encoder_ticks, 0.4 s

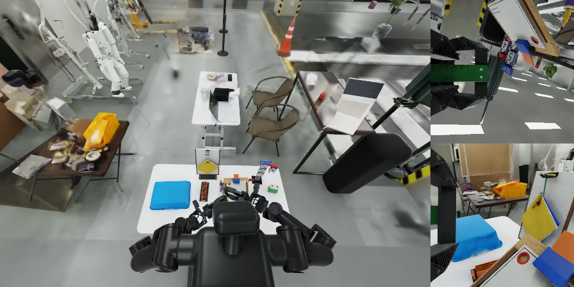R joints -7 -52 41 -113 -124 16 -7, 387 -22 291, 45 82 -36, -18 -32 -93, 76. L joints 3 40 -45 -98 124 21 -30, 332 -17 300, 55 -82 16, 19 30 93, 37. Camera -81 67 1420, 62 -1 -79, 1 -100 2
1971,1460,2512,768,634,2236,1969,76,2079,2504,1533,936,3464,2287,1702,37

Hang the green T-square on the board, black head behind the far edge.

1971,1460,2512,768,634,2235,1969,66,2079,2504,1533,934,3466,2285,1704,13
